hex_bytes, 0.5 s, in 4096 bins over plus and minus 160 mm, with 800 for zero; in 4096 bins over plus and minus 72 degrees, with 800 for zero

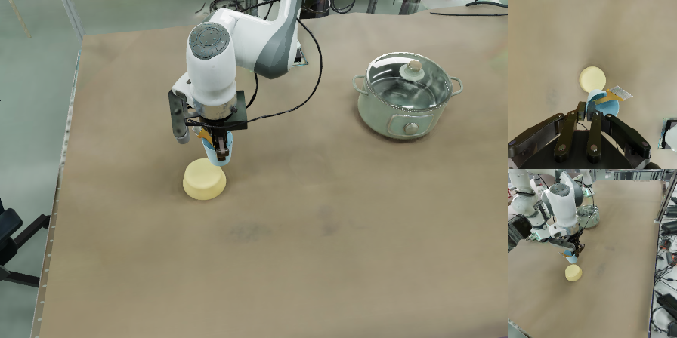R -81 821 623, -2 99 10, -21 -10 97, 3. Camera 989, 0 82 57, 100 0 0

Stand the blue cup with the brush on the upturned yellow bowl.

90681285A800800800FE3
